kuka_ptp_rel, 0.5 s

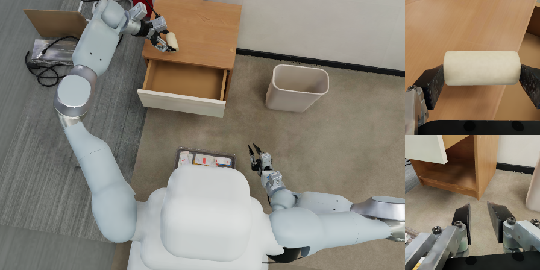R joints -11 16 -92 121 48 29 41, 362 -185 304, 83 37 -41, 41 -91 0, 22. L joints -38 -57 91 -40 -70 11 66, 715 194 507, 24 -61 -75, -93 -36 0, 76. Camera -5 9 1549, 30 2 -95, 10 -100 1

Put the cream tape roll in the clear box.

R: GRIP(21.7)
L: PTP_REL {A1 -0.34, A2 0.16, A3 0.10, A4 -0.44, A5 -0.05, A6 0.09, A7 0.02}
L: GRIP(59.8)
